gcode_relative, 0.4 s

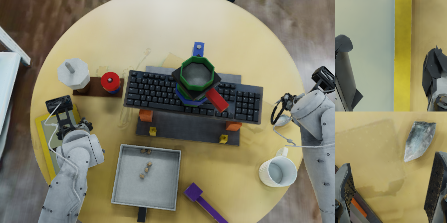R 548 -310 144, 45 -14 -88, -57 -81 -16, 60. L 408 365 64, 47 46 -75, 53 -83 -17, 52. Camera 221 22 918, 31 5 -95, 16 -99 0

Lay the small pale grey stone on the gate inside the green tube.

T1 G91 G1 X6.0 Y-22.9 Z-19.0 A0.5 B1.8 C-7.3 S61.7
T2 G91 G1 X0.0 Y0.0 Z0.0 A0.0 B0.0 C0.0 S50.8
